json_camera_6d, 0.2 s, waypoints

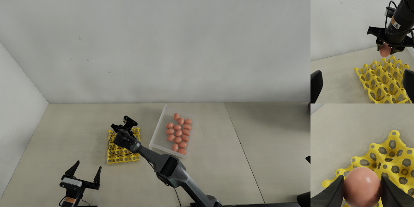R -181 165 937, -11 3 99, 83 55 8, 42. L -309 293 719, 17 -68 71, 97 25 0, 99. Camera 968, 3 -63 -78
{"right": {"position": [-0.181, 0.165, 0.937], "rotation": [0.547, -0.833, 0.084, 0.830, 0.552, 0.078], "gripper": 0.042}, "left": {"position": [-0.309, 0.293, 0.719], "rotation": [0.179, -0.688, -0.703, 0.968, 0.250, 0.002], "gripper": 0.099}}

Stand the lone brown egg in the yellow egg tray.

{"right": {"position": [-0.215, 0.151, 0.935], "rotation": [0.390, -0.920, -0.044, 0.908, 0.375, 0.188], "gripper": 0.038}, "left": {"position": [-0.309, 0.293, 0.719], "rotation": [0.179, -0.688, -0.704, 0.968, 0.250, 0.002], "gripper": 0.099}}
